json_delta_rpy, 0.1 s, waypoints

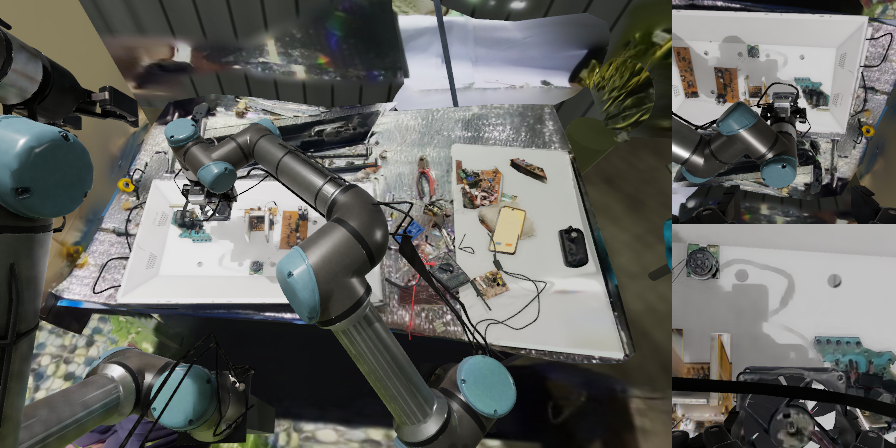R 533 344 107, 1 2 -100, 0 100 2, 79. L 369 361 593, 49 -2 -87, -1 100 -2, 88. Camera -93 6 1002, 53 -2 -85, -4 -100 0

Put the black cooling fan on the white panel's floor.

{"right": {"position": {"x": -77.4, "y": 72.8, "z": -10.0}, "rotation": {"roll": -0.1, "pitch": 0.0, "yaw": 0.7}, "grip": 0.44}, "left": {"position": {"x": -0.3, "y": 0.1, "z": -0.7}}}
